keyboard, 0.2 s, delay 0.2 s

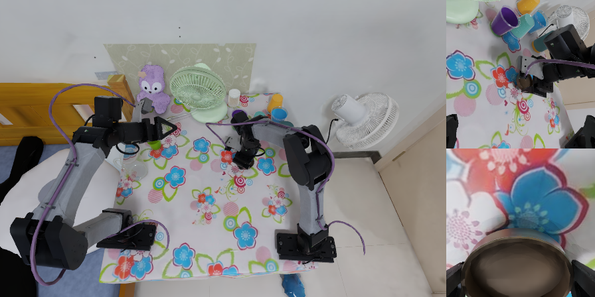R 113 877 491, -3 100 3, 49 -1 87, 71. L -170 631 462, 73 51 46, 67 -67 -33, 89. Camera 909, 2 85 53, 100 -3 0

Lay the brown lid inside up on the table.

R> s1 x40
